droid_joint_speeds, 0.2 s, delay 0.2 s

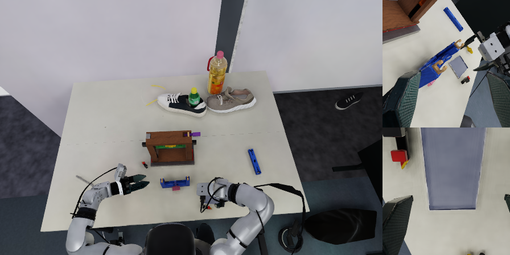R joints -107 -67 119 -26 63 49 24, 227 -168 45, 2 0 -100, 99 -12 2, 81. L joints -33 76 -31 8 -92 39 -55, 282 130 144, 30 -93 -23, -60 -37 71, 59. Camera 36 -40 1035, 47 -3 -88, -5 -100 1

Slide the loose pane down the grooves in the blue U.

[0.01, 0.02, -0.01, 0.01, 0.01, 0.00, 0.00, 0.00, 0.00, 0.00, 0.00, 0.00, 0.00, 0.00, 0.00, 0.27]
